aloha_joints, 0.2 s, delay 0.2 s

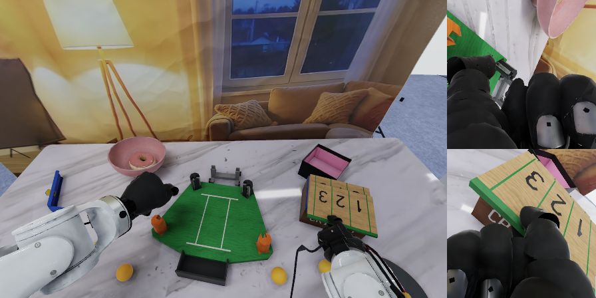R joints -109 -81 86 -112 65 5 -63, 427 -295 96, 100 -9 0, -1 -1 100, 4, tips -46 -122 186, -37 -133 191, -50 -116 104, -25 -109 113, -14 -106 107. L joints 74 -32 -44 -116 87 -3 -21, 466 177 159, 43 10 -90, 79 -52 32, 31, tips -23 118 209, -10 147 209, -23 116 122, -2 109 119, 11 106 111. Camera 164 -9 619, 72 1 -69, 0 -100 -2
[1.293, -0.556, -0.762, -2.026, 1.527, -0.057, -0.370, 0.33, -0.023, 0.118, 0.209, -0.010, 0.147, 0.209, -0.023, 0.116, 0.122, -0.002, 0.109, 0.119, 0.011, 0.106, 0.111, -1.902, -1.416, 1.497, -1.960, 1.128, 0.081, -1.092, 0.04, -0.046, -0.122, 0.186, -0.037, -0.133, 0.191, -0.050, -0.116, 0.104, -0.025, -0.109, 0.113, -0.014, -0.106, 0.107]

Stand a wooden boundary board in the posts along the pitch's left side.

[1.360, -0.437, -0.876, -2.043, 1.282, 0.016, -0.326, 0.35, -0.023, 0.118, 0.209, -0.009, 0.146, 0.209, -0.023, 0.116, 0.122, -0.002, 0.110, 0.119, 0.011, 0.106, 0.111, -1.952, -1.407, 1.444, -2.096, 1.036, 0.054, -1.097, 0.00, -0.047, -0.122, 0.186, -0.038, -0.133, 0.191, -0.050, -0.116, 0.104, -0.025, -0.109, 0.113, -0.014, -0.106, 0.107]
